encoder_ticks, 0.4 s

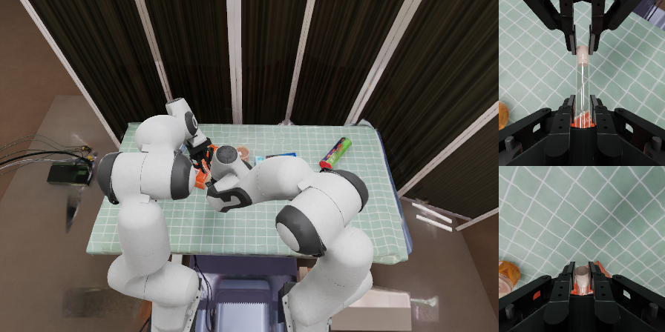R joints 30 12 11 -135 -6 162 139, 430 131 139, 19 17 -97, -66 75 1, 18. L joints -9 21 11 -115 -24 110 109, 498 193 136, -37 -33 -87, -67 74 0, 19. Camera -113 -8 1181, 52 1 -85, 6 -100 2
2387,2188,2175,510,1979,3890,3633,18,1945,2287,2177,736,1776,3303,3286,19

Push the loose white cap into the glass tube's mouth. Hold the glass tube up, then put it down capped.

2391,2181,2169,482,1970,3935,3640,67,1946,2288,2172,734,1775,3300,3287,0
